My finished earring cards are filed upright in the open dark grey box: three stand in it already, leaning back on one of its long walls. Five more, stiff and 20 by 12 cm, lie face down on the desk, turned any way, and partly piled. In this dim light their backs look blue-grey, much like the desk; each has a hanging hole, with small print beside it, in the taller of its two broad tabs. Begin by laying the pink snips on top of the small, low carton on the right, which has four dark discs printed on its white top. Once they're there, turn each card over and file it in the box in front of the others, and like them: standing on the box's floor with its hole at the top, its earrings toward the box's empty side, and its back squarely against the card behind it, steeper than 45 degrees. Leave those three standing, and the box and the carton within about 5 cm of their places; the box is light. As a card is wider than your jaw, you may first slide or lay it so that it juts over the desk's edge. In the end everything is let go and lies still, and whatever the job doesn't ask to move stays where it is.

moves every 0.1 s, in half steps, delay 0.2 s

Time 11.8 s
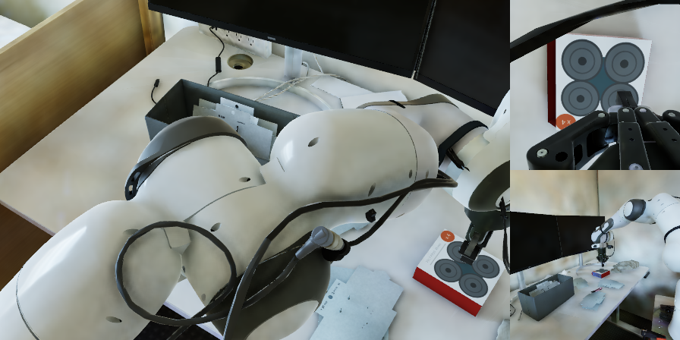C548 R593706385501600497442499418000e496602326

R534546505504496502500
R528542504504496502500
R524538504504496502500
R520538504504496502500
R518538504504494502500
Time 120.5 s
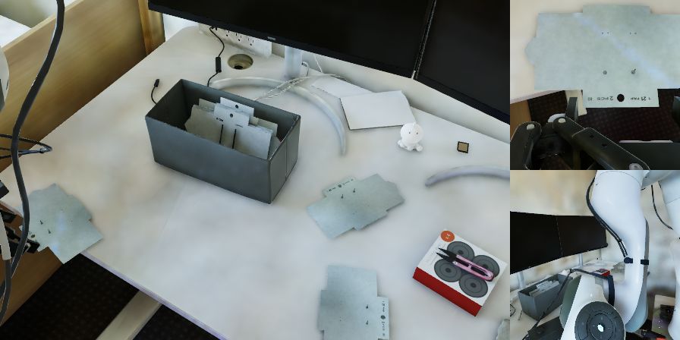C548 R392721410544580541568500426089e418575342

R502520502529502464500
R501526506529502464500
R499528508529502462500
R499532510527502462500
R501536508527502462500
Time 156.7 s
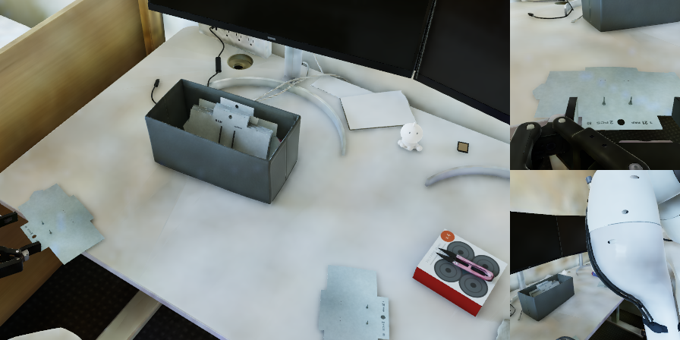C548 R395720412572520566568501426089e393596354

R507518507518502475500
R507518507514504481500
R506520505509504487500
R506522503505502490500
R506518501503502492500
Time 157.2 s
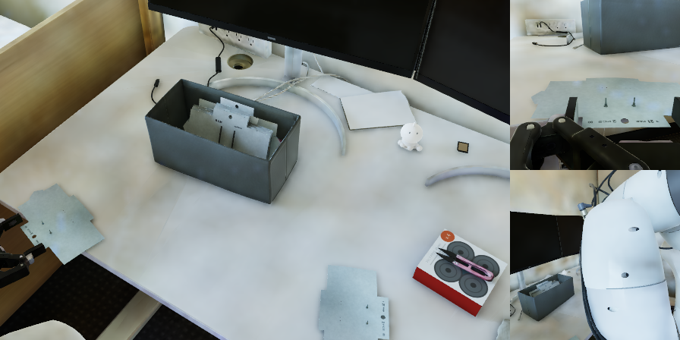C548 R395722413574504567568501426089e386608356

R506514499501502492500
R506510499501502492500
R506506499501500492500
R506504497501500492500
R506504497501500492500
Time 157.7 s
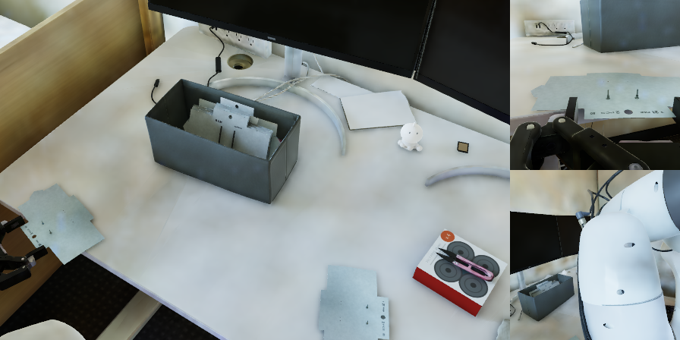C548 R395724413574503567567501426089e384611357

R506504497501500494500
R504504496
R502504498
hold
hold
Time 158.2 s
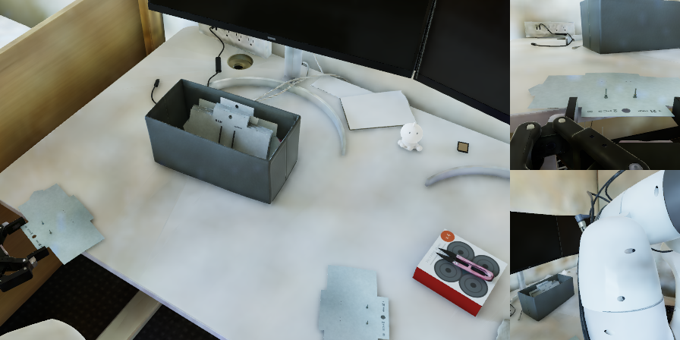C548 R396725413574501567567500426089e384612357

hold
hold
hold
hold
R502498498500502500479
R502498498500502500479
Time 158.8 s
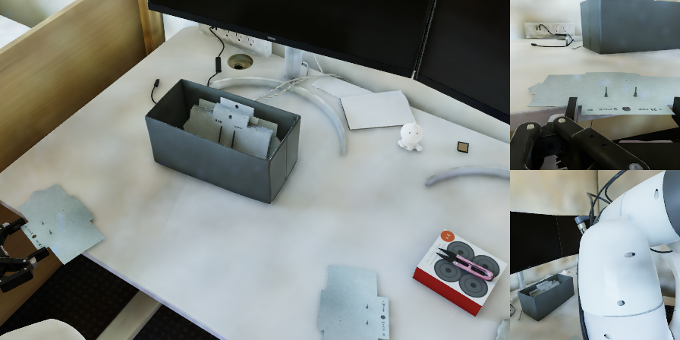C548 R396725413574500567567500426089e383613358

R502498498500502500482
R502498498500502500488
R502498498500502500488
R502498498500502500488
hold
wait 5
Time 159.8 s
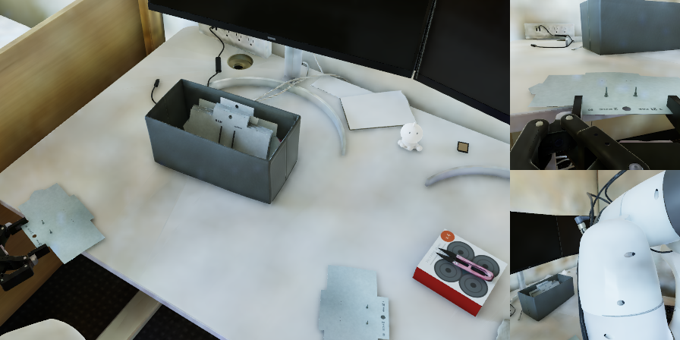C548 R396725413574500567567500426080e383613358

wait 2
R502480504496500504490
R505458507489500509490
R515432513480498520490
R527414516471498532490
R541402518464496539490
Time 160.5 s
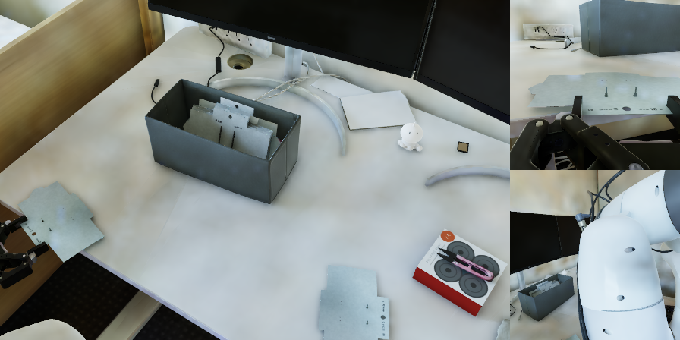C548 R396723414575501566566500425080e386610357

R551394516462494543490
R559392513462492543490
R562396507462490541490
R566400502464490539490
R566404500465490537490
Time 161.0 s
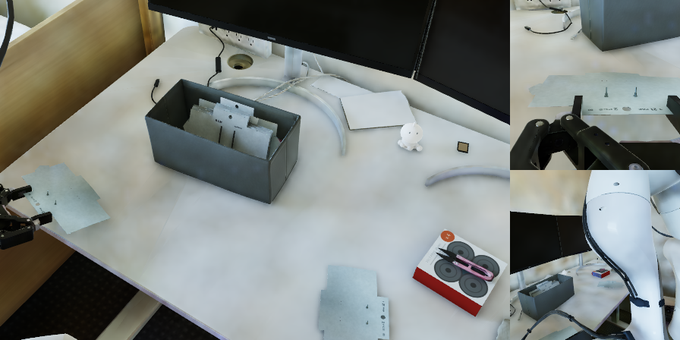C548 R401708421572532562565500424080e404585348

R568408498467490535490
R572410500467488533490
R572418502469488531490
R574424502471488530490
R570434502476488526490
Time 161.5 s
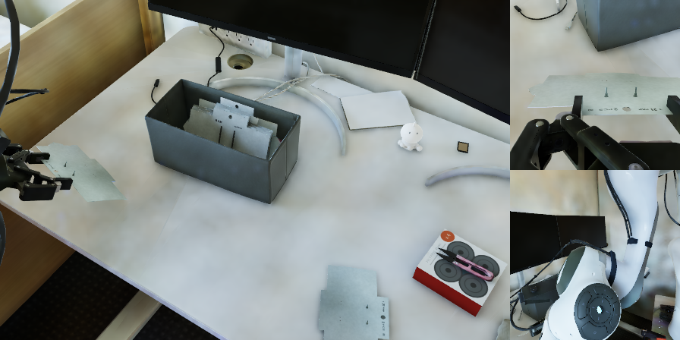C548 R413692426559561553567499426080e420566326

R564444502478488524490
R560452501480488522490
R558458503480488520490
R558462503482488519490
R558464505482488517490
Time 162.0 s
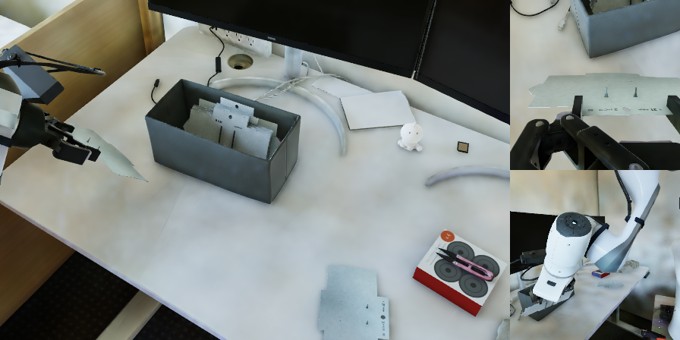C548 R426680430546577544570499429080e425562311

R559464509482488517490
R561462515484488517490
R564462522485488515490
R566464524485488515490
R568468526485488513490
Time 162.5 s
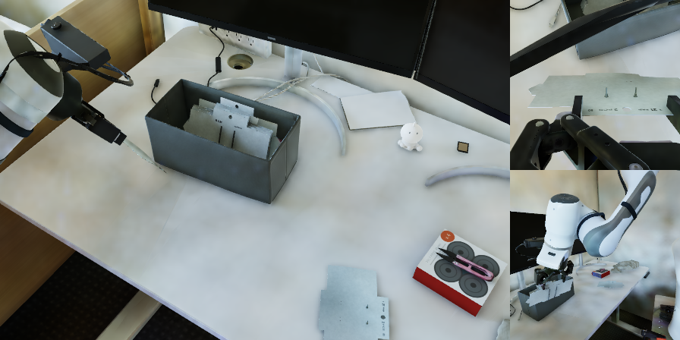C548 R437673432534587535573499432080e428561307

R570470524483488511490
R572474526481488510490
R574480531481488510490
R579484537479486512490
R585488542477486512490
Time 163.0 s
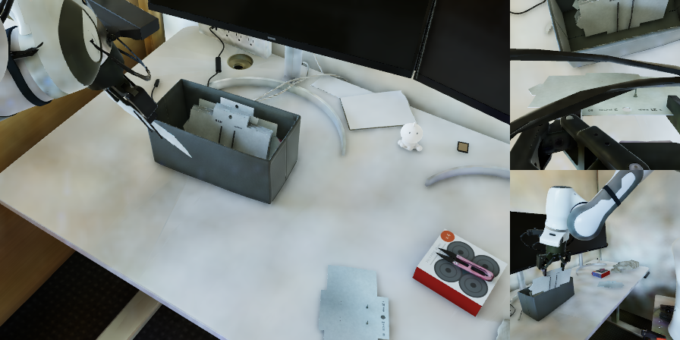C548 R452664436522593529577501436080e431561308

R563498534481490508490
R567502538481490508490
R571504540479488510490
R571506540477486510490
R571508542479488510490
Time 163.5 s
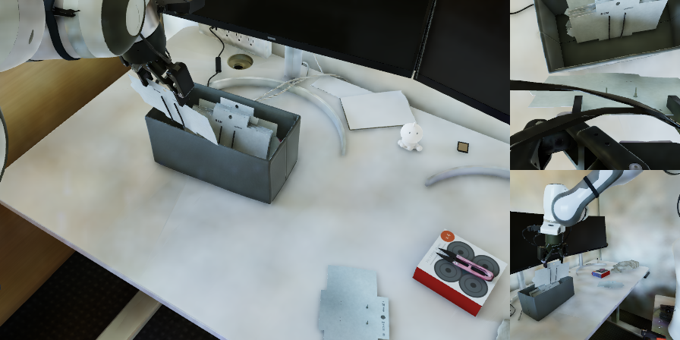C548 R463661441514597521581501441080e434562315

R563514542479488510490
R557518539479490510490
R555526541477488510490
R556534545475488512490
R552546549473488514490
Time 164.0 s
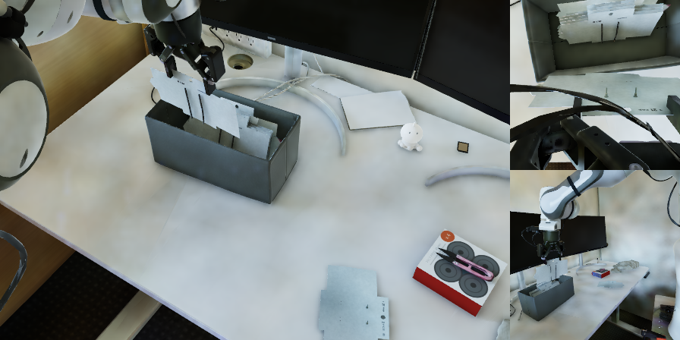C548 R473661446506599511584501446080e438566327

R554556553471488515490
R553574555471488513490
R549588559471490513490
R540572550479492510490
R532578545481494508490e575606581
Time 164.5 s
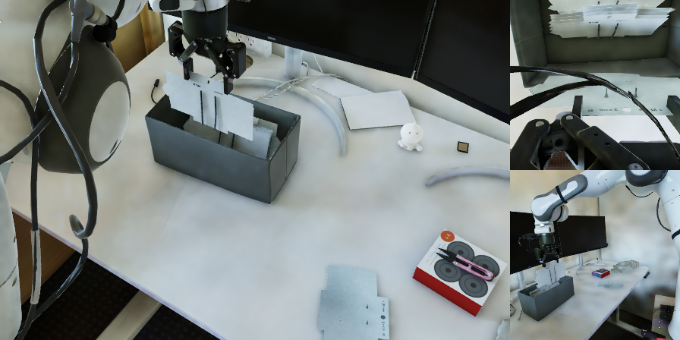C548 R480668452497600495588500452080e449576342

R527582538481494508490
R523574530483496507490
R524582528486500505490
R522582526490500503490e544596548
R520574522490500501490e541586540
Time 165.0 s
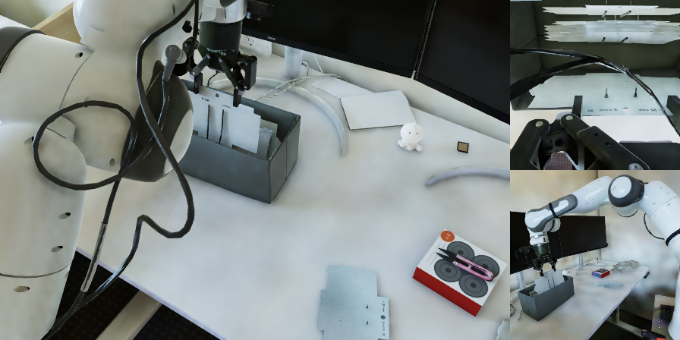C548 R482682459491598484590501457080e459592355

R517566518492502501490
R519556512494504501490
R521546508
R520532504
R518526504e530538505
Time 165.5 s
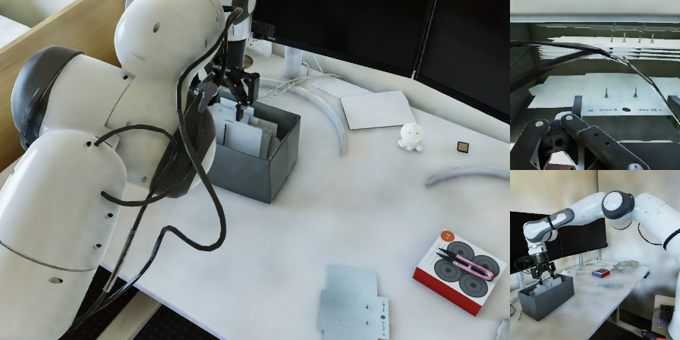C548 R482694462489597479591501458080e464603361

R516524501e532536501
R514526501
R516524499
R516524499
R516522499
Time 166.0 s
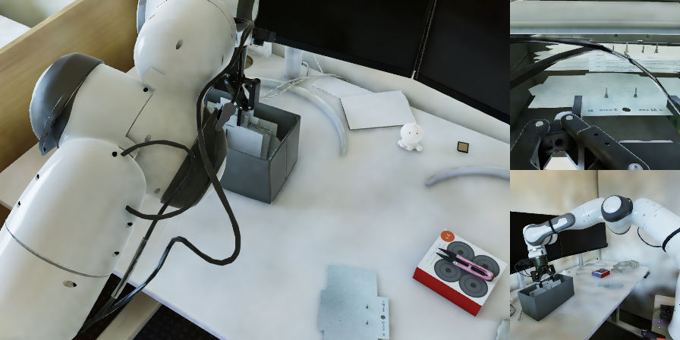C548 R483698463489597479591501459080e467608362

R514520501e524532502
R514520501e526534500
R514516501
R516514499
R516512497
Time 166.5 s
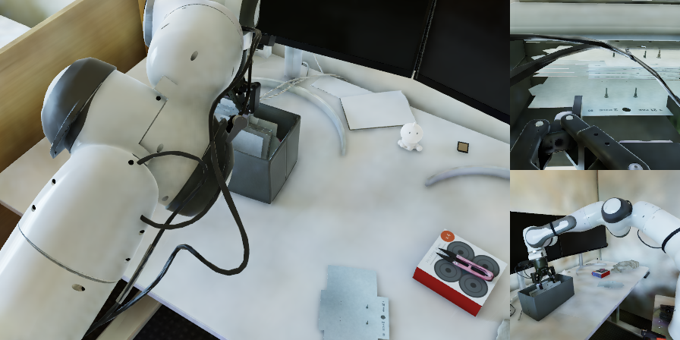C548 R483700463490597479591501459080e469610362

R514508497
R512506497
R510506497
R508504499
R504504498
